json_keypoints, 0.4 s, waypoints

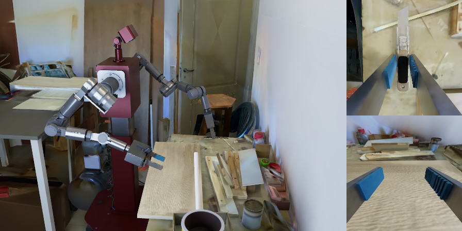R 283 -390 113, 92 0 -39, 0 -100 0, 74. L 543 97 54, 27 -2 -96, 4 -100 3, 23. Camera 477 -1713 842, -10 93 -34, 99 10 0
{"right": {"points": [172.2, -390.1, 160.3, 282.5, -343.0, 113.3, 282.8, -437.0, 113.6]}, "left": {"points": [511.0, 99.5, 169.3, 544.1, 76.1, 54.3, 542.2, 118.8, 53.0]}}

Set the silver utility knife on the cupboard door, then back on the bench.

{"right": {"points": [172.2, -390.1, 160.2, 282.5, -342.9, 113.2, 282.8, -436.9, 113.4]}, "left": {"points": [516.5, 102.5, 167.4, 548.1, 89.1, 52.0, 547.3, 109.0, 51.2]}}
